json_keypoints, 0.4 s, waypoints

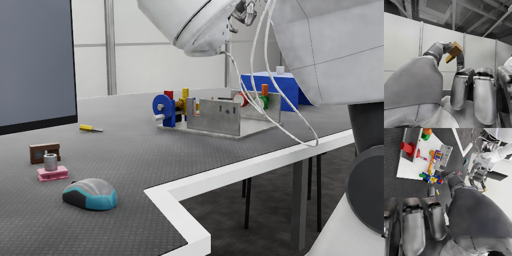R 460 -213 270, -51 41 -76, -86 -15 49, 29, tips -52 -78 196, -50 -116 196, -28 -79 94, -8 -80 88, 11 -86 81. L 419 86 352, 51 -22 83, 28 -88 -39, 16, tips -46 86 188, -46 113 190, -26 85 90, -5 87 85, 13 92 75. Camera -397 926 251, 67 -72 -20, -73 -68 0
{"right": {"points": [520.5, -262.4, 360.6, 480.9, -209.1, 257.6, 438.6, -216.4, 281.8], "thumb": [-51.8, -77.7, 195.9], "index": [-49.6, -115.9, 196.3], "middle": [-28.1, -78.8, 94.2], "ring": [-7.5, -80.3, 88.3], "little": [11.3, -86.3, 80.9]}, "left": {"points": [358.1, 111.8, 252.4, 424.1, 70.0, 345.2, 414.0, 102.0, 359.6], "thumb": [-46.4, 86.0, 187.9], "index": [-46.4, 113.4, 189.8], "middle": [-26.5, 84.6, 90.3], "ring": [-5.0, 87.1, 84.7], "little": [12.7, 92.3, 75.1]}}

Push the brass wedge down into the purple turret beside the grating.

{"right": {"points": [520.4, -262.6, 360.3, 481.6, -209.2, 257.0, 437.8, -216.8, 282.0], "thumb": [-51.6, -78.0, 195.8], "middle": [-28.1, -78.7, 94.4]}, "left": {"points": [355.8, 82.4, 222.4, 454.8, 84.1, 290.9, 449.8, 103.1, 294.7], "thumb": [-46.6, 85.5, 188.2], "index": [-46.5, 113.8, 189.9]}}
